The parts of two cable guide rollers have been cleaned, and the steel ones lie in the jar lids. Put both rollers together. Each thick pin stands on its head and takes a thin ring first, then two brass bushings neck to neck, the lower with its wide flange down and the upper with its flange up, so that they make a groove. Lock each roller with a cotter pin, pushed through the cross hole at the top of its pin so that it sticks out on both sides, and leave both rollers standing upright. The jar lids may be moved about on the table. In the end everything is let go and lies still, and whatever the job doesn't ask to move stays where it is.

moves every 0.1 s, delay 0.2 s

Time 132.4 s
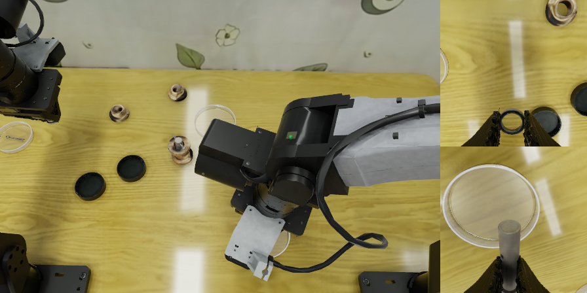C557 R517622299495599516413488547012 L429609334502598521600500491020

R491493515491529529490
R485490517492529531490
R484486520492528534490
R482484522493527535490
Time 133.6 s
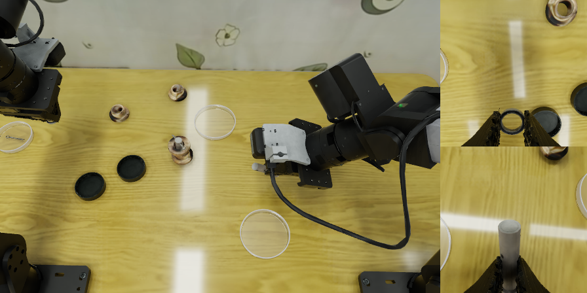C557 R519621319432571518505481598012 L429609334502598521600500491020

R484475534497506546490
R486473534498503547490
R486480531503499542490
R487488527508497537490
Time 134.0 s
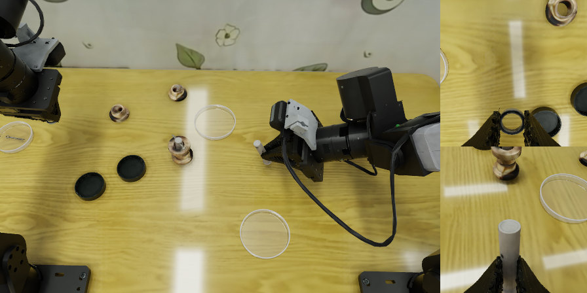C557 R517625329415548521524501597012 L429609334502598521600500491020

R490494518511495529490
R493498510513496521490
R495487505515496516490
R498484502512498509490
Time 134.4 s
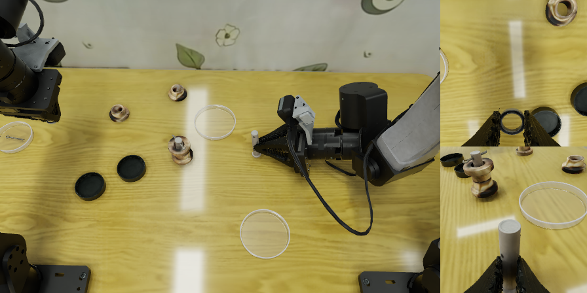C557 R515629334406527519522507597012 L429609334502598521600500491020

R500487502508500505490
R500490501508500504490
R500495500508499503490
R500498500507499503490
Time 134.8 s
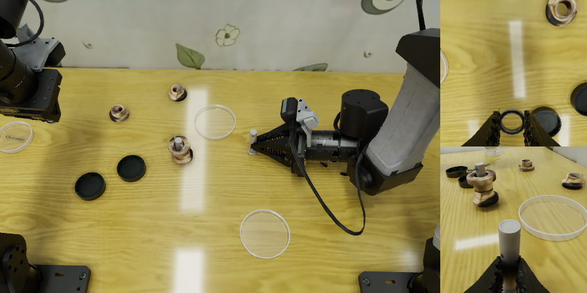C557 R514629334405524520522506597012 L429609334502598521600500491020

R501499500506500503490
R501502501505500502490
R501502501504500501490
R502501501
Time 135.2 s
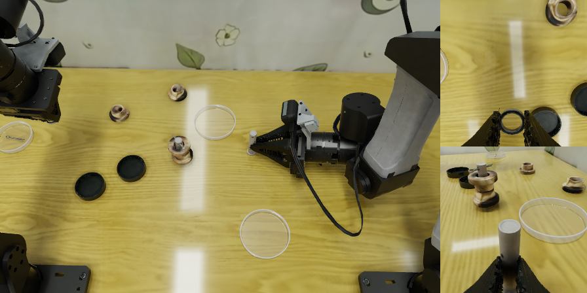C557 R514630334404520520520501598012 L429609334502598521600500491020

R502502500
R503502500
R503502500
R503502500
R503502500
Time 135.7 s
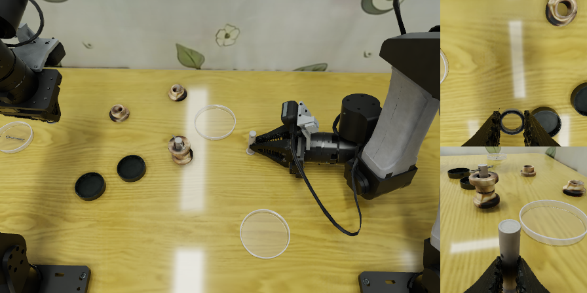C557 R514630334404519519520500598012 L429609334502598521600500491020

R502501500
R502501500
R502501500
R502502500
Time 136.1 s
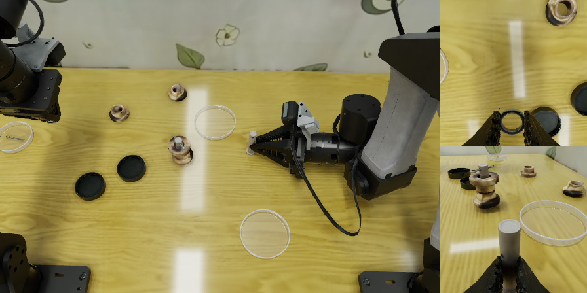C557 R514630334404519519520500598012 L429609334502598521600500491020

R502501500
hold
hold
hold
R500503499
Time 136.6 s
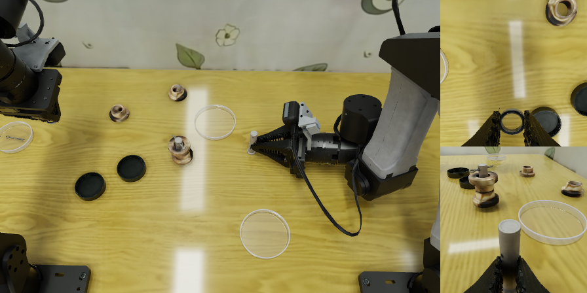C557 R514630334404519520520499598012 L429609334502598521600500491020

R500506499
R500505499
R500505499
R500505499
R500505499
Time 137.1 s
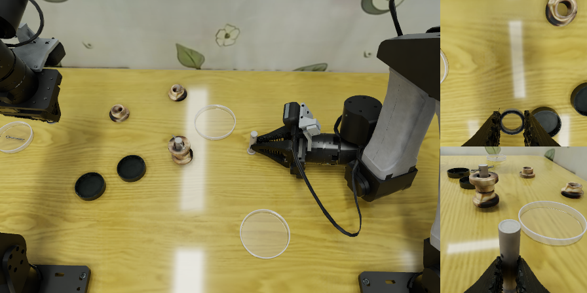C557 R514630334404518520520498598012 L429609334502598521600500491020

R500505499
R500505499
R500505499
R500505499
R500505499497501499490
R500504499
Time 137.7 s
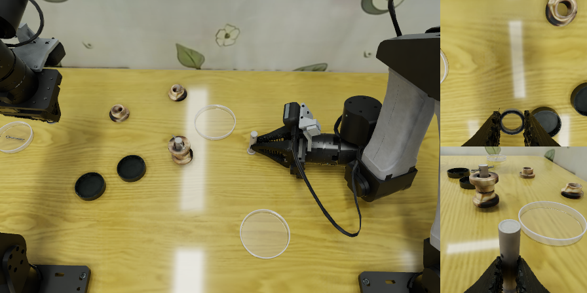C557 R514630334404518520520497598012 L429609334502598521600500491020

R500504500
R500504499
R500504499
R500504500
R500504500
R500504500
R501504500
R501504500
R501504500
R500503500 L507499500501503500490
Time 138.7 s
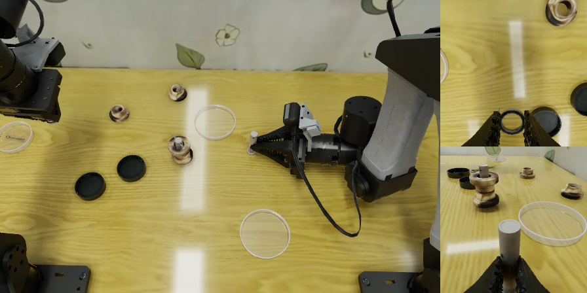C557 R514630334404518520520497598012 L429609334502598521600500490020

R500501501 L514499499502506500490
L533499498504514499490
L550498497507522499490
L564498497509527497490
L570498497511529496490
L573498499511528495490
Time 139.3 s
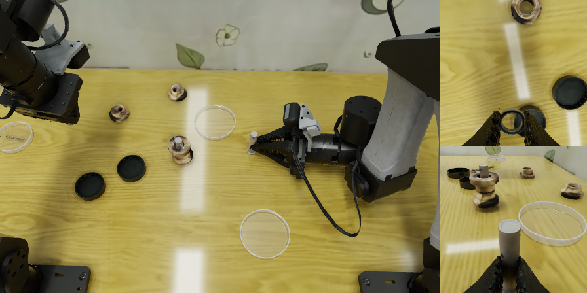C557 R514630334404518520520497598012 L442608332507597523595500470020

L575498500511527494490
L576498501511525493490
L578499503510523492490
L581495505511521491490
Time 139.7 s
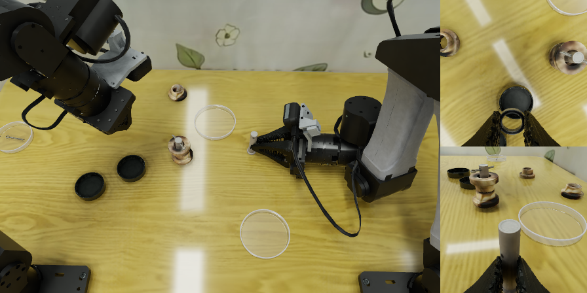C557 R514630334404518520520497598012 L465608329519594527581500442020

L584490508512519489490
L587486509512517487490
L588486508512515487490
L579497511510512488490
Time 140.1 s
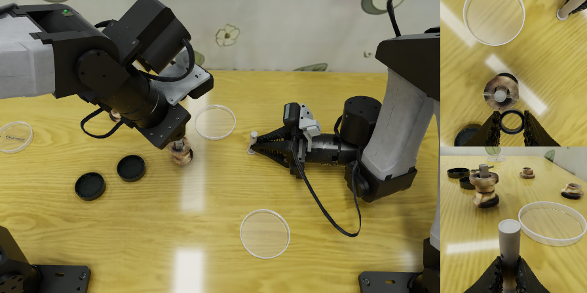C557 R514630334404518520520497598012 L488610327531591526566500425020

L570507514508508489490
L549512517506504491490
L537510517506502493490
L527499513506501493490
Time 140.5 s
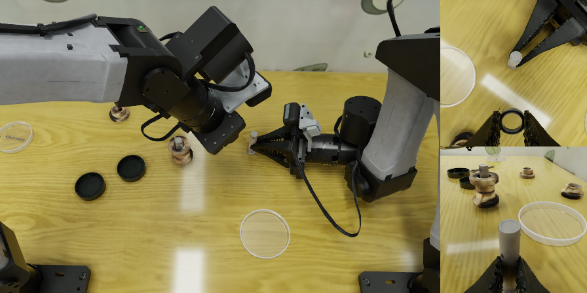C557 R514630334404518520520497598012 L508615328539588526557500418020

L522493510505501493490
L518490509505501494490
L515491508504500495490
L514492507504500495490
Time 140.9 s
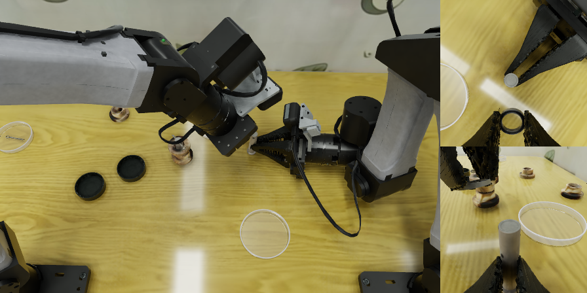C557 R514630334404518520520497598012 L510616329541587527557499418020

L513493507503500496490
L511494505503501497490
L508497504
L503499501
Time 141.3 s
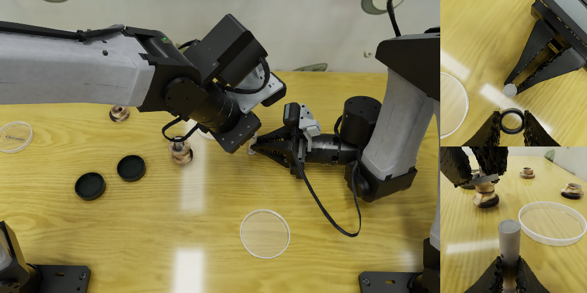C557 R514630334404518520520497598012 L513614331544585529556499417020

hold
hold
hold
hold
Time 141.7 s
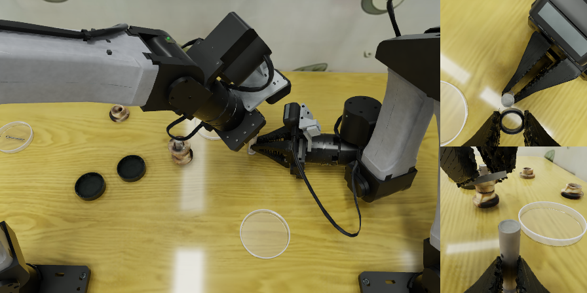C557 R514630334404518520520497598012 L514614331544585530556500417020

L500503502
L500506504
L500508506
L500509507
L500506506
L499503504
L498502503
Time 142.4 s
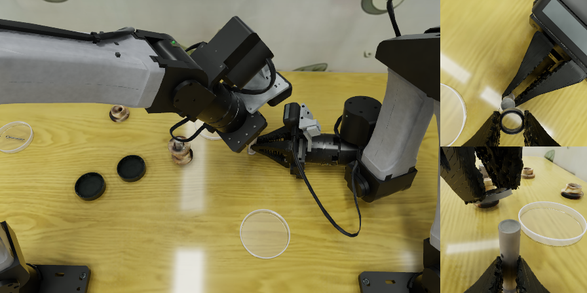C557 R514630334404518520520497598012 L515616332544585530556500417020

L497501503
L497505503
L497508503
L497512502
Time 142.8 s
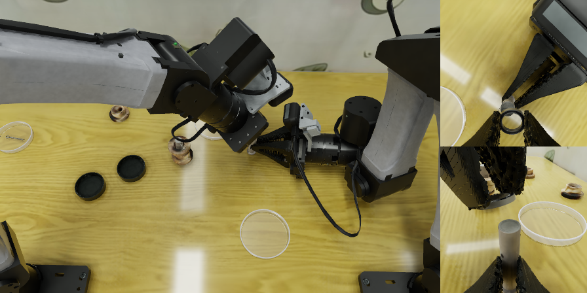C557 R514630334404518520520497598012 L515616332544584530556500417020

L496516501
L494519499
L492521498498500502490
L491519497497500503490
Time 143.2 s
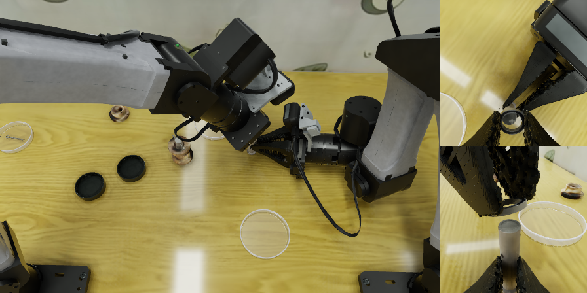C557 R514630334404518520520497598012 L517617333546583531556500417020

L491515498497500503490
L491513498498500502490
L491513498498500502490
L491513497497500503490
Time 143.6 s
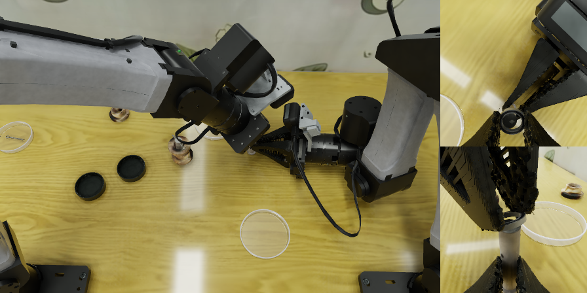C557 R514630334404518520520497598012 L516619333546583531556500417020

L492514497497500503490
L493514498497500503490
L494514499497500503490
L495514500497500503490
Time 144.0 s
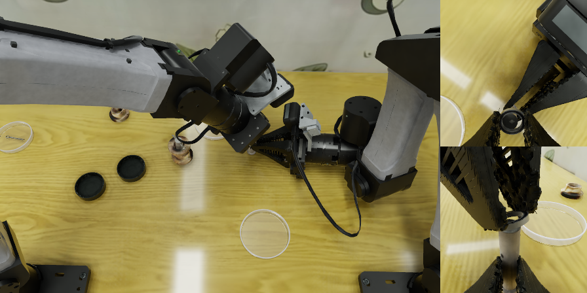C557 R514630334404518520520498598012 L517619334546583531556500417020

L497513500497499503490
L498513501498499504490
L498514501497499505490
L498514500496500506490
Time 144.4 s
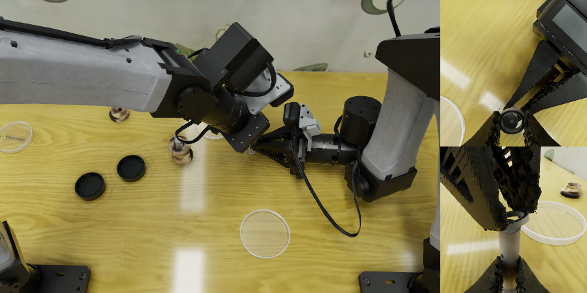C557 R514630334404518520520498598012 L517619334546583531556500417020

L498514500495500507490
L498515499494500508490
L497515499494500509490
L497515499494500509490
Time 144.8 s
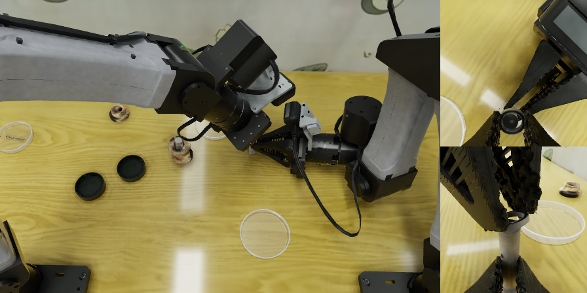C557 R515630335404518521521499598012 L517619334544585530556500417020

L497515498494500509490
L497515498494500509490
L497515498494500509490
L497515498494500508490
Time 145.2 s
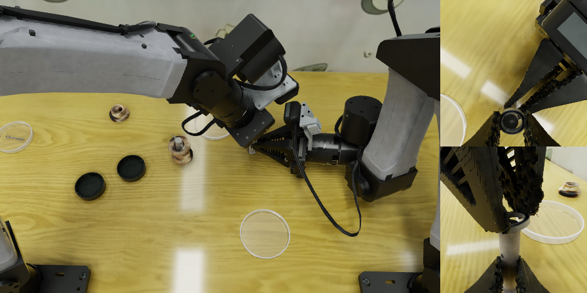C557 R515630335404518521521499598012 L517619334539588526556500417020

L497515498495500507490
L496515498496500506490
L497514498496500505490
L497514498497500504490
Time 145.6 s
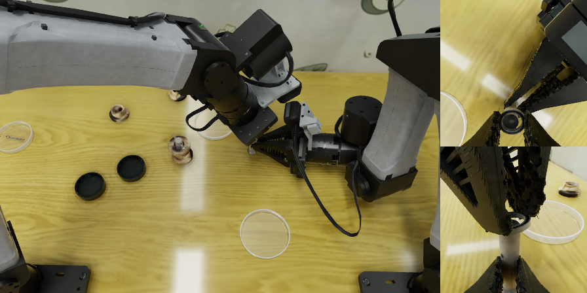C557 R515630335404518521521499598012 L517619334536590524556500417020

L497514498497500504490
L497514498497500504490
L497514498497500504490
L497514498497500504490
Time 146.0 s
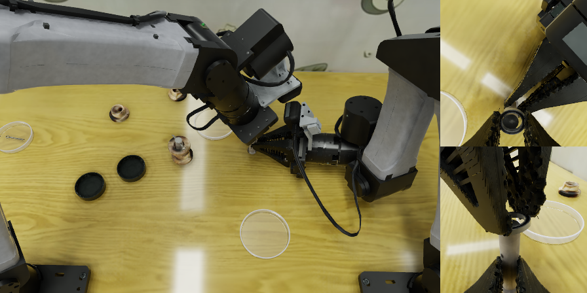C557 R515630335404518521521499598012 L517619334535591524556500417020

L497514498497500504490
L497514498497500504490
L497514498497500504490
L497514498497500504490
L497514498497500504490
L497510498497500504490
L497506498497500504490
L496502497498500503490
L495497496499500502490
L499482498503500495490
L502468500507500489490
L497469496508500488490
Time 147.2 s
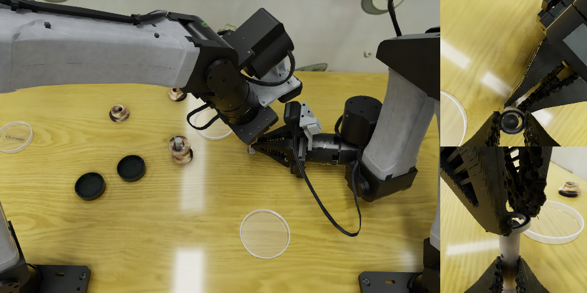C557 R515630335404518521521499598012 L517619334535591523556500417020

L494472493509500487490
L492484492506500491490
L493496492503500496490
L498495496502500497490
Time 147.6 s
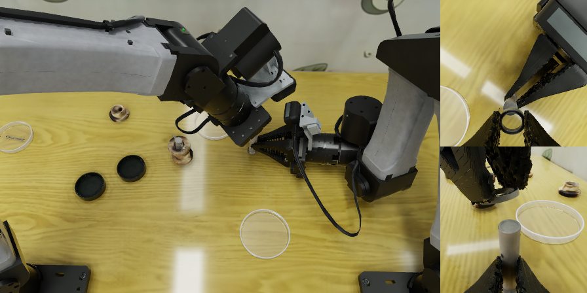C557 R515630335404518521521499598012 L514616332542586528556500417020

L500492498502500497490
L501489499502499497490
L500489498502500497490
L500489498
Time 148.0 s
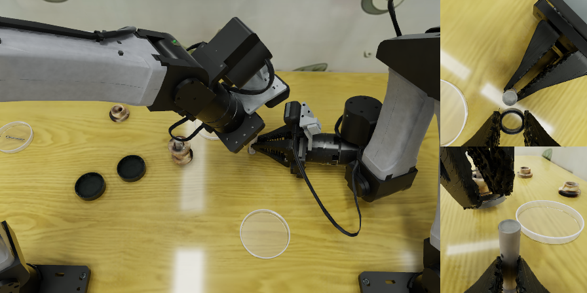C557 R515630335404518521521499598012 L514617332542586528556500417020

L499490498
L500489498
L500490499
L500495499
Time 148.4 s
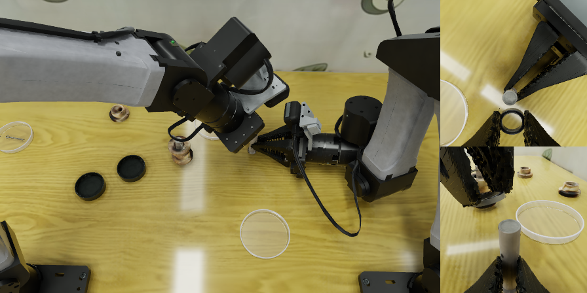C557 R515630335404518521521499598012 L513616332544585529556500417020

hold
hold
hold
hold
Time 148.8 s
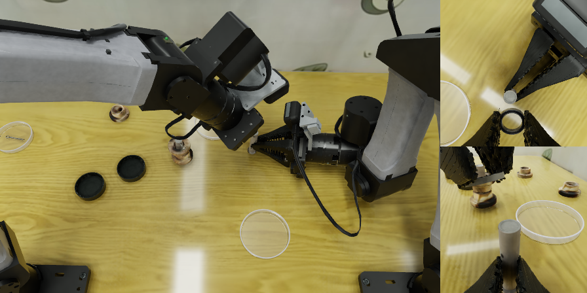C557 R515630335404518521521499598012 L513615332544585530556500417020

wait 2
L501502503499499501490
L503504505
L504506507499499502490
L505508508
L506507507
L506505507
L506501507
L506500507
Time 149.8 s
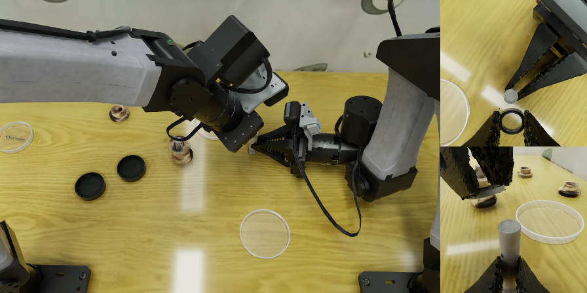C557 R515630335404518521521499598012 L513616332543585529556500417020

L506504507
L505508506
L504512505
L503513504
L502515504
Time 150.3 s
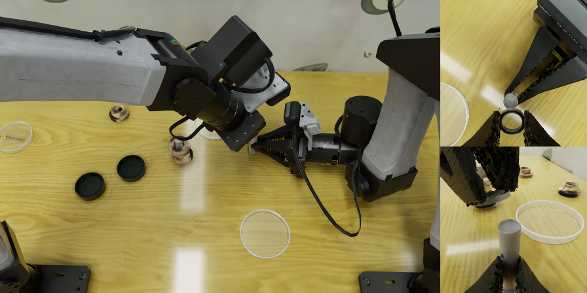C557 R515630335404518521521499598012 L514617332543585529556500417020

L500518502
L498517501
L497517500498500503490
L497514500498500503490
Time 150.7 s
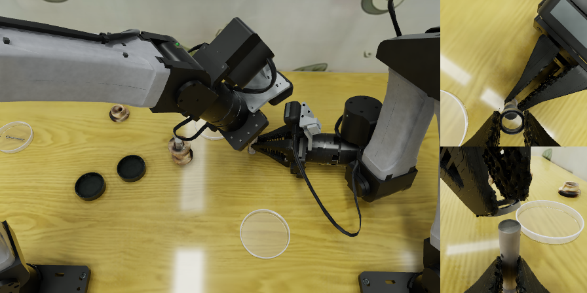C557 R515630335404518521521499598012 L515618333545584530556500417020

L497513500498500502490
L497512500
L498511501
L498511501498500502490
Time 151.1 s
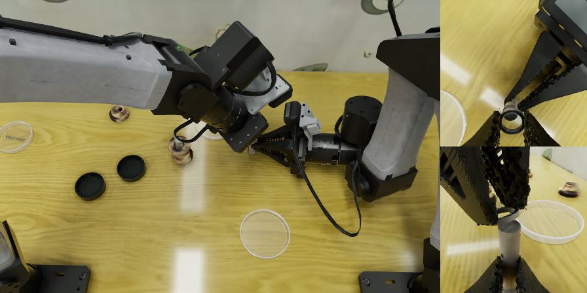C557 R515630335404518521521499598012 L516619333544584530556500417020

L500509501
L501508501
L501508502498500502490
L501507501498500502490
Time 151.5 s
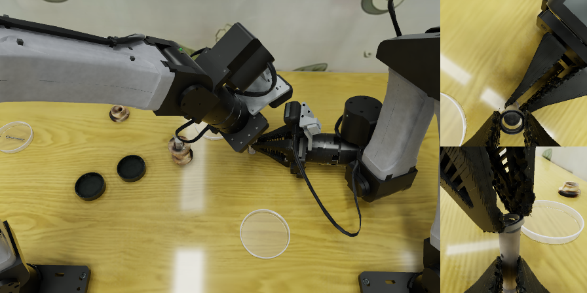C557 R515630335404518521521499598012 L516620334545584530556500417020

L500505501497500504490
L501505501496500505490
L500506501495500506490
L500506501495500506490
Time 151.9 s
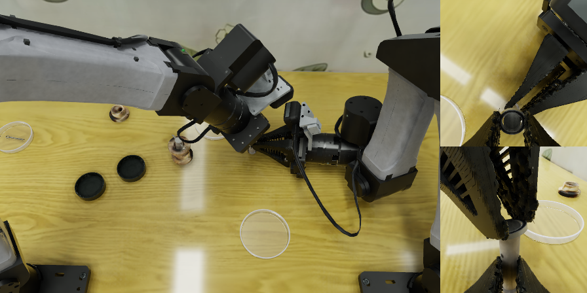C557 R515630335404518521521499598012 L516621334543586529556500417020

L500506501495500506490
L500506501495500507490
L500506501495500507490
L500506501495500507490
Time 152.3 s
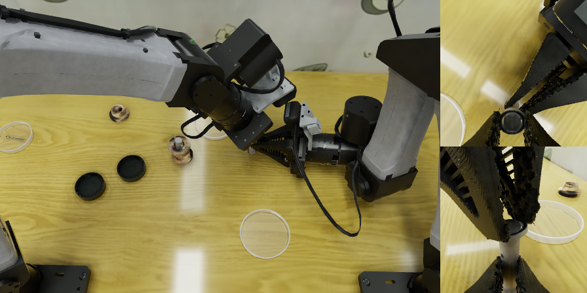C557 R515630335404518521521499598012 L516621334539588526556500417020

L500503501495500506490
R500502499 L500497501496500506490
R500502499 L500496500497500504490
L500496500498500502490
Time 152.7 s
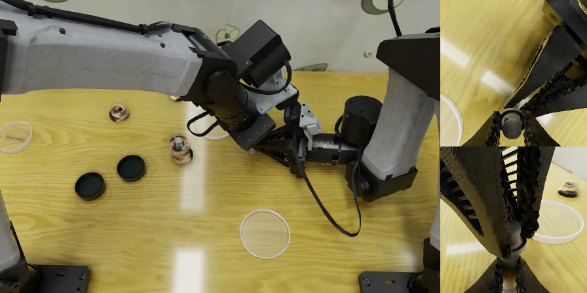C557 R515630335404518521522499598012 L516624334533592522556500417020

R500501499 L500496500
R500502499 L500496500
R500502498 L500496500
R500502499 L500497500
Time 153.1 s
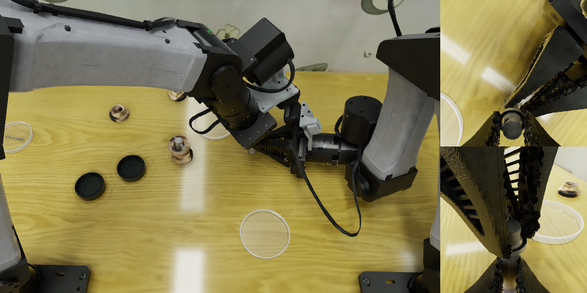C557 R515630335404518521522499598012 L516623334532592522556500417020

L500498500
hold
R500502499
R500502498
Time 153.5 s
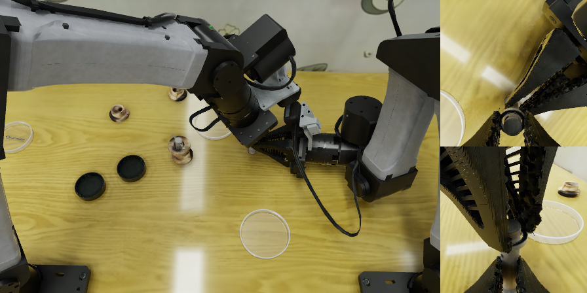C557 R515630335404518521522499598012 L516622335531593521556500417020

R500502498
R500502499
hold
R500501499499499499526
R500501499499499499526
R499499498500499500520
R498496500
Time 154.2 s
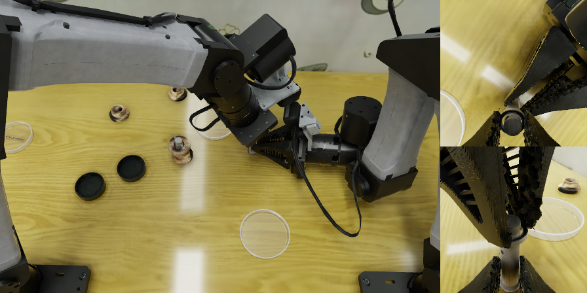C557 R515631334404520521522500598036 L516622335531593521556500417020

R499496500
R499496500
R499496500
R499496500
R502496500
R505496499
R508496498
R511495497
R515493497
R517492496
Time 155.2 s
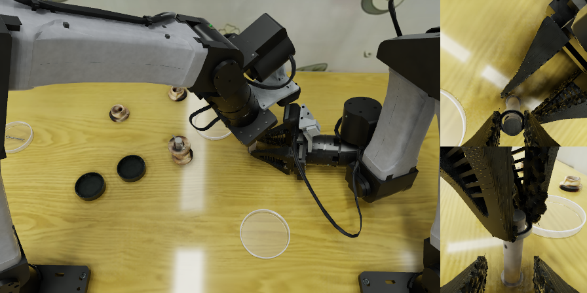C557 R516631335405520522522499597036 L516622335531593521556500417020

R522485493502497501500 L500503499
R526477491503496502500 L500506499
R529470489504495502500 L500510499
R527464487507493503500 L500513499
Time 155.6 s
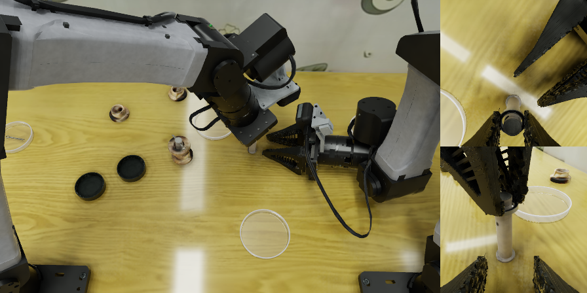C557 R524631334406524526528505596036 L516623335531593521556500417020

R519465489509491504500 L500515499
R513472487509490504500 L498517498
R504482487507490504500 L498518498
R500484491508491504500 L497517498
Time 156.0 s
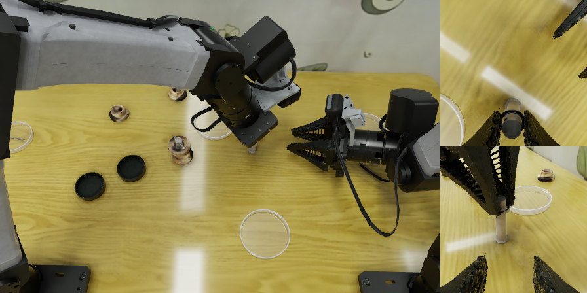C557 R533625333407525527529506595036 L517624335531592521556500417020

R497482496511492504500 L498514498
R497479499513492505500 L498510498
R497477501514493505500 L497508498500500500514
R497476502514493505500 L497508498500500501514
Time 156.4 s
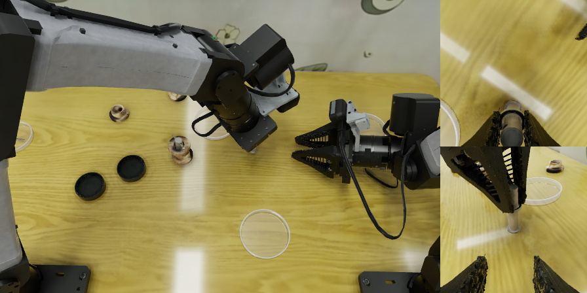C557 R533626330406526523527511596036 L517627335531593521556500417021

R498478503513494504500 L497508497500500501513
R498482504511495504500 L496508497
R499489504508497503500 L497507497
R499494503505498501500 L498504498
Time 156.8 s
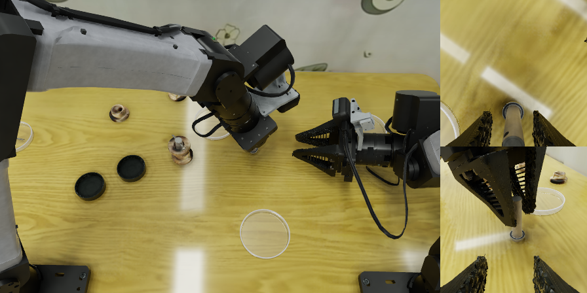C557 R533622330405521521523504597036 L517628335531593521556500417034

R500498503 L500502499
R500500502
hold
R500503499
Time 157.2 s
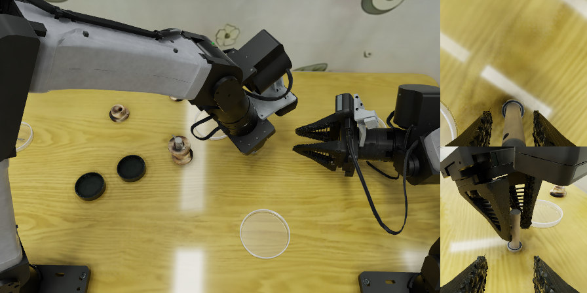C557 R533620331404519520520498598036 L516629335531593521556500417034

R500503499
R500503499
R500503499
R500503499
R500502499
R500502500
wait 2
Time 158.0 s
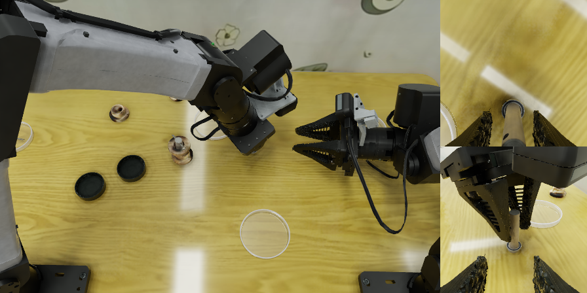C557 R533620330404519520520499598036 L516629335531593521556500417034

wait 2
L500491500
L500482500
L500466500
L501450501
